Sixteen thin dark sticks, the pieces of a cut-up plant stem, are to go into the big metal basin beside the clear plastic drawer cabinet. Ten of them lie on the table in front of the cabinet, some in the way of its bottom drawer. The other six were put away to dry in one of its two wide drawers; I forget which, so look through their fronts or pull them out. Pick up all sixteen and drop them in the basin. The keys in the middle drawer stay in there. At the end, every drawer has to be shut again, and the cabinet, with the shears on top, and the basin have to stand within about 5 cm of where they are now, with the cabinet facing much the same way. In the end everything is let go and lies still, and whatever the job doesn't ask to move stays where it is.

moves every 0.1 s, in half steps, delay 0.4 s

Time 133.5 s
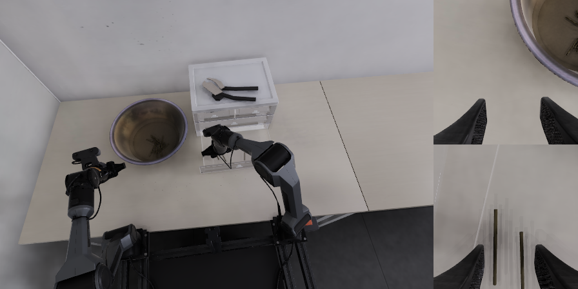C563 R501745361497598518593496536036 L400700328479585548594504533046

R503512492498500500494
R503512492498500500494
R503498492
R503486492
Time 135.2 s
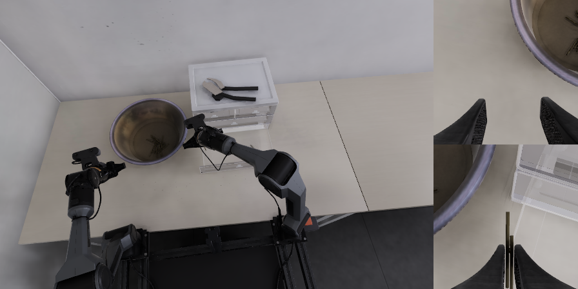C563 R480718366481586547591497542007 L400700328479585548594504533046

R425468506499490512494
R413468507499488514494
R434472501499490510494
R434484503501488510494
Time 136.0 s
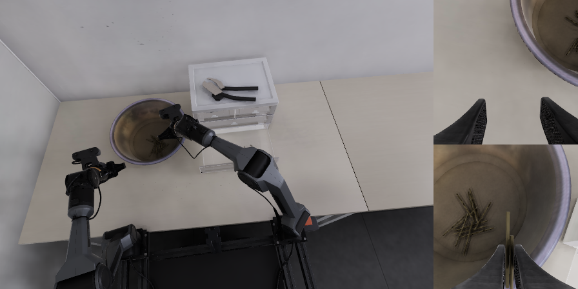C563 R456711370469584544587506549007 L400700328479585548594504533046

R437512509511482513494
R427522516513480513494
R439510511511484513494
R445514510511482511494
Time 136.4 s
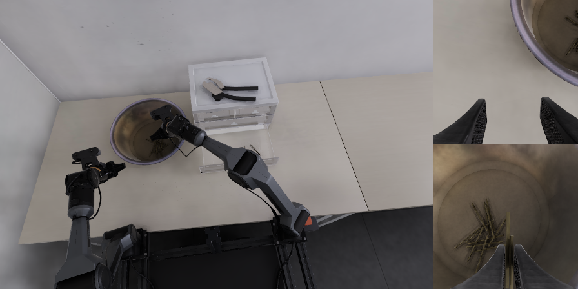C563 R446716373463582543583508555007 L400700328479585548594504533046

R445518510515480511494
R443520512517480513494
R451514510513484511494
R461508505511486509494
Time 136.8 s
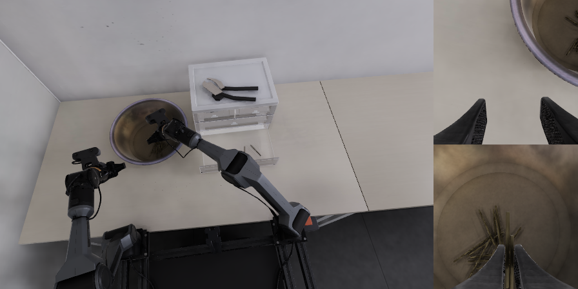C563 R438725376458580543578507562007 L400700328479585548594504533046

R468500502511486509494
R472494502511488509494
R474492500510490507494
R480494498506490506494
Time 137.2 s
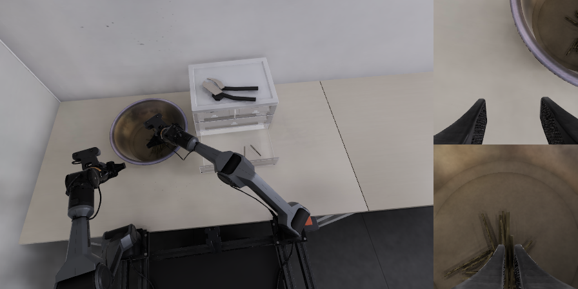C563 R433734378454577543572505569007 L400700328479585548594504533046

R480492498506492506494
R480484500508492507494
R480484500508494507494
R480484500508494507494
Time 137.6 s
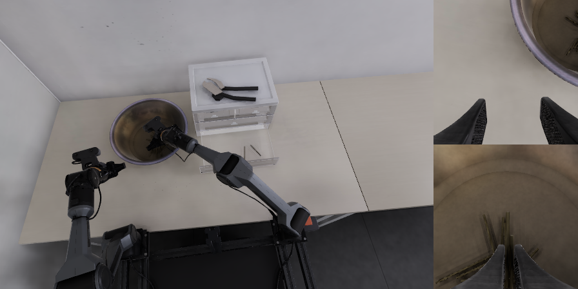C563 R431739379451576544569502573007 L400700328479585548594504533046

R482482501506494506494
R484482499504494506494
R488482497504496504494
R488484497
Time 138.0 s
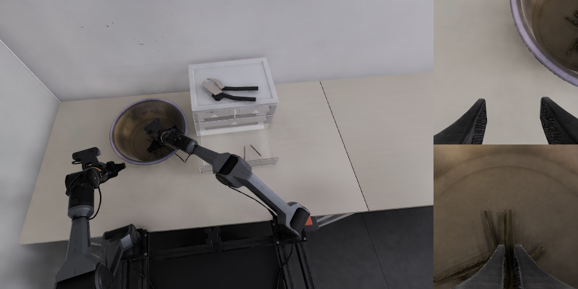C563 R430742379450575543567501575007 L400700328479585548594504533046

R490484497
R490484497
R490484497
R492486497
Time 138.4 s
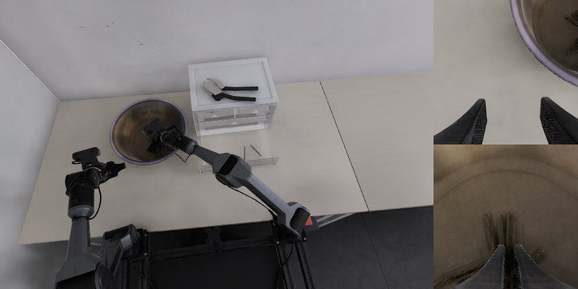C563 R429741379449574544565500576007 L400700328479585548594504533046

R492486499
R494486500
R496488502
R500494502
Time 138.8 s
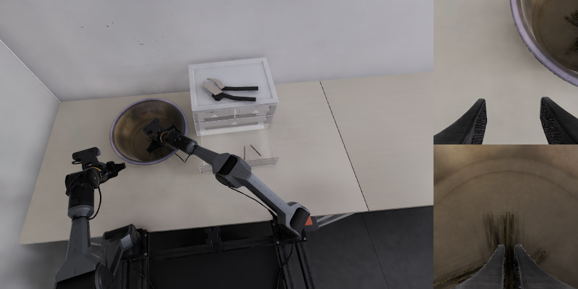C563 R429741379448574544565501576007 L400700328479585548594504533046

R500496500
R502498500
hold
R502496500500500500522
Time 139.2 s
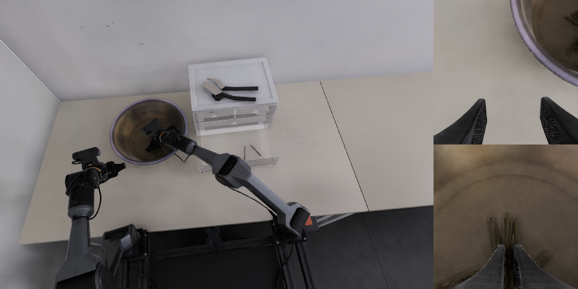C563 R428740379447573544565501576007 L400700328479585548594504533046

R502496500500500500522
R506488498498502498515
R512480497498504496500
R531458488499510490500
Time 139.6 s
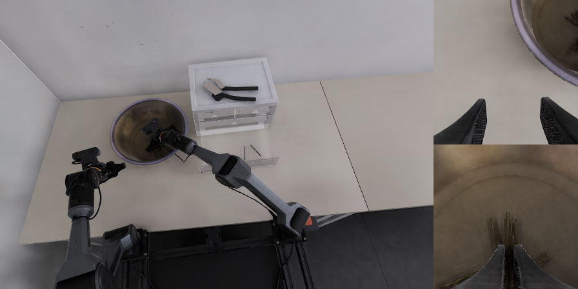C563 R428740379447573544565501576010 L400700328479585548594504533046

R548438482497514484500
R568420473496520480540
R583412470496524478540
R599418468494528479540
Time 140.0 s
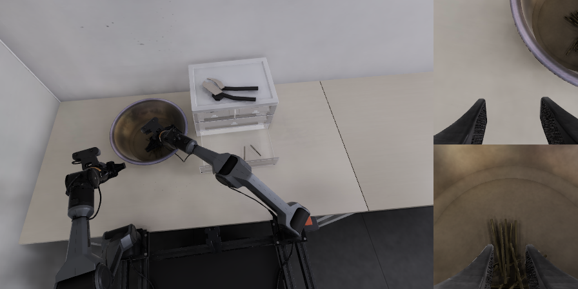C563 R428738379448573544565501576027 L400700328479585548594504533046

R611430467492532479524
R608454472489530483510
R602474478491528487500
R598486482491526489500
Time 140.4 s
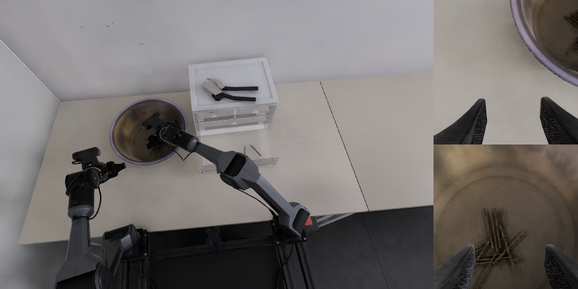C563 R438723374459578547572496569067 L400700328479585548594504533046

R597500486491526491500
R599508490490526493500
R603514494492526495500
R598520498494524498500
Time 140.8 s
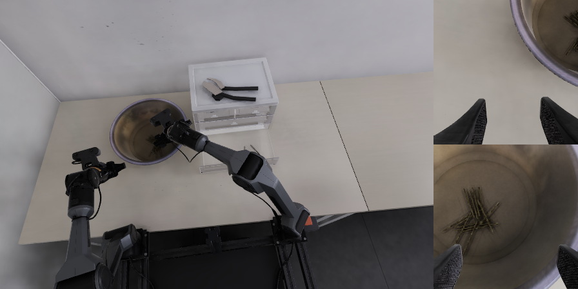C563 R453712368471582548581494559084 L400700328479585548594504533046

R594522501494522500500
R590526501494522500500
R590530503492522499500
R588534503492520499500
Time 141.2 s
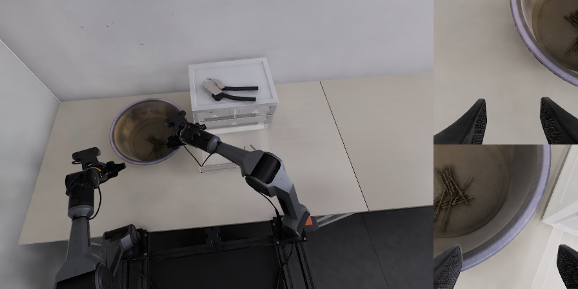C563 R468713364479586547587495548084 L400700328479585548594504533046

R588536503492520499500
R586538501490518501500
R584540501490518501500
R584542501488518501500
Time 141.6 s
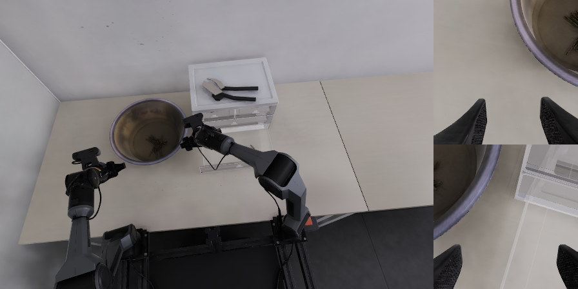C563 R482716363484588545592497539084 L400700328479585548594504533046

R558530501492512499500
R558530501492510499500
R566532501490510499500
R580540502486512497500
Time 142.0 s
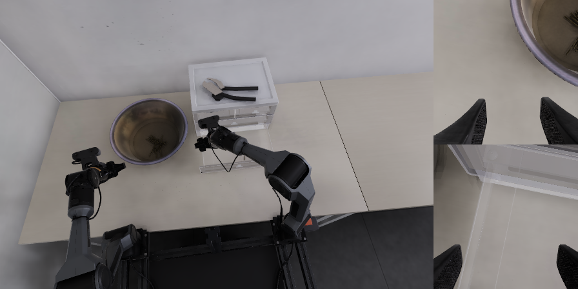C563 R496722363488590542596499530084 L400700328479585548594504533046

R558530501490510497500
R558530501488508497500
R566532501486508497500
R580540500482508495500
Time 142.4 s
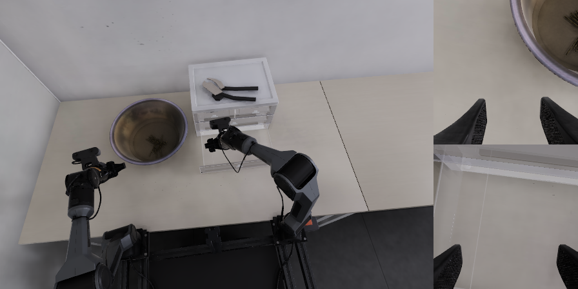C563 R506727363490592538597501524084 L400700328479585548594504533046

R581544496481504492500
R573540496479500492500
R563540493479498490500
R553538488479498490500
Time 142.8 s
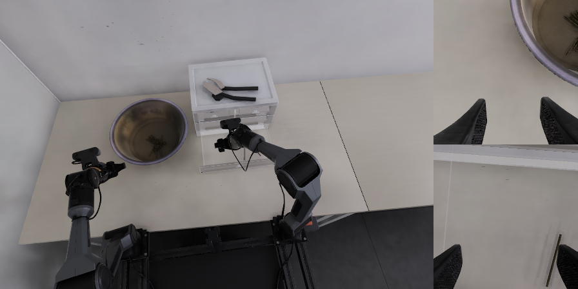C563 R516731363493594532598501519084 L400700328479585548594504533046

R545534487481498490500
R531526488485498493500
R527522488484498495500
R525520490484496495500
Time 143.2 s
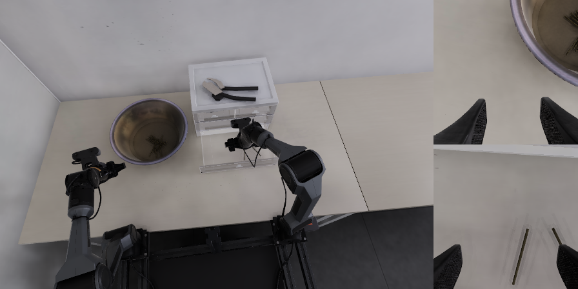C563 R527735364495597525598500519084 L400700328479585548594504533046

R525520490485494493500
R523520492485494493500
R523518492485496493500
R523518492484496495500
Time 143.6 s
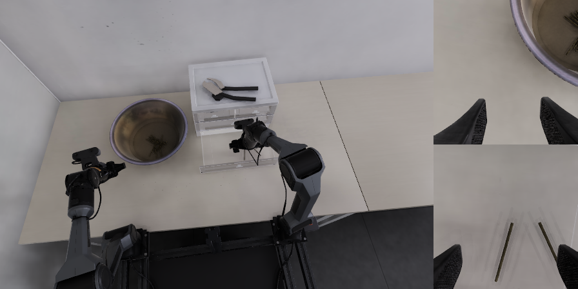C563 R531738363497598519598499521084 L400700328479585548594504533046

R521516494486496495500
R515514493490498497500
R510510495492500497500
R506508494492502497500
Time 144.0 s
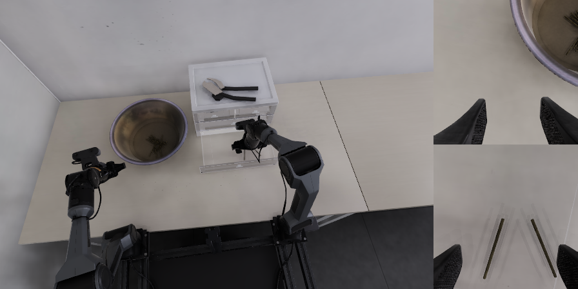C563 R534740362499599514597497525084 L400700328479585548594504533046

R507508492492502497500
R507508492492502497500
R509510493494502498500
R506508494
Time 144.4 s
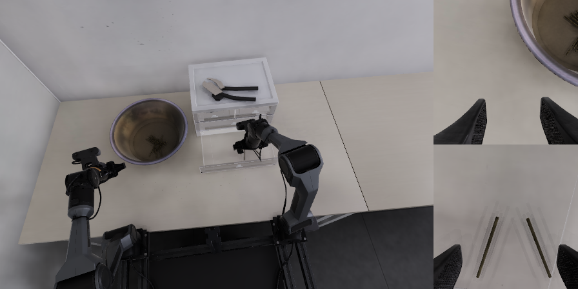C563 R535740363499599512596497527084 L400700328479585548594504533046

R504504498
R502502498
hold
hold
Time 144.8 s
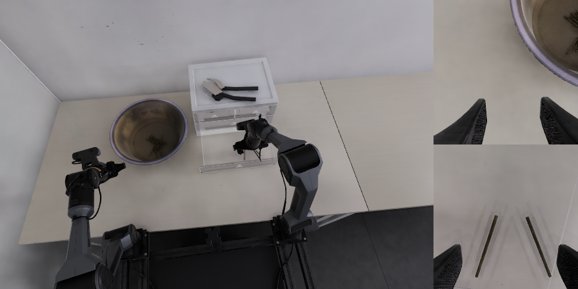C563 R535741362500599510596497526084 L400700328479585548594504533046

hold
hold
R502510504
R503520508500502500500
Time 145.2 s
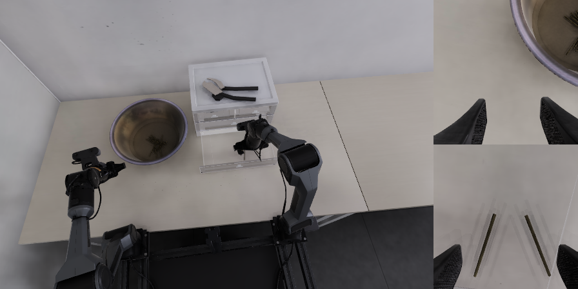C563 R536741362500600509596497526084 L400700328479585548594504533046

R503520508
R501516508
R499510508
R497510508
R498510506
R498510504
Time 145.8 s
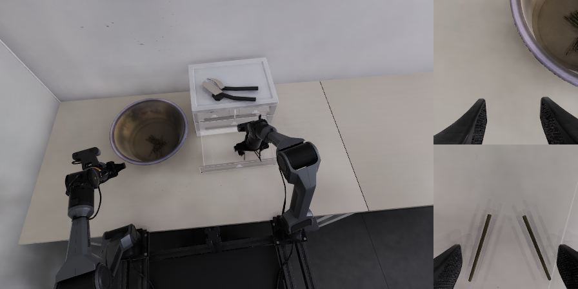C563 R537744362501600507597497525084 L400700328479585548594504533046

R498510504502500500460
R498510504502500500460
R500510502502500500460
R502510498500500500460
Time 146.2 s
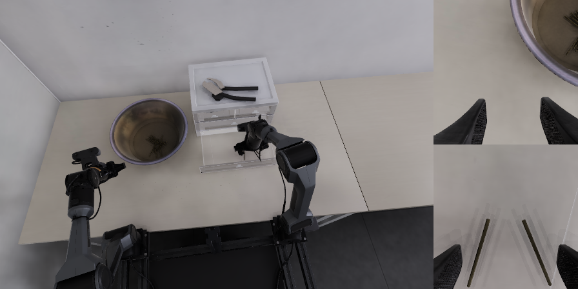C563 R537745362501600507597497525084 L400700328479585548594504533046

R502510496500498498463
R504510494498498498479
R504510494498500498494
R504510494498500498494
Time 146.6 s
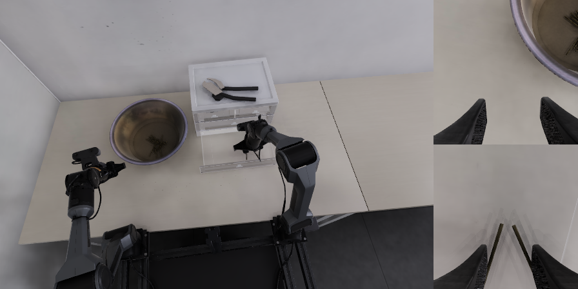C563 R536745363500600509597498525030 L400700328479585548594504533046

R504510494498500498494
R504496494
R504484494
R494452494508498501494
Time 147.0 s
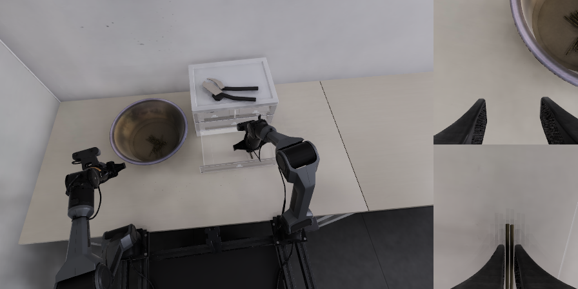C563 R536745363500600509597498525007 L400700328479585548594504533046

R486420495518498503494
R462388501527496508494
R439374505533494513494
R415380507529492514494
R399386512525490518494
R397408514517490517494
R403426510509490517494
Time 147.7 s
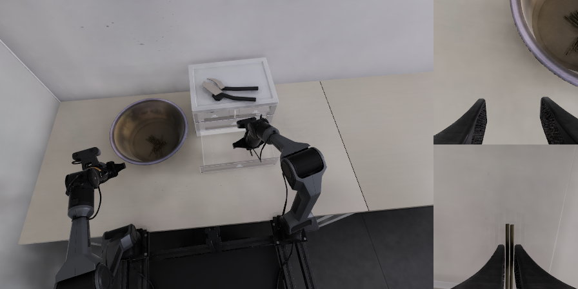C563 R533734363498598518597497525007 L400700328479585548594504533046

R407440507505492516494
R434460501501494512494
R432466499499494514494
R422468500499494516494
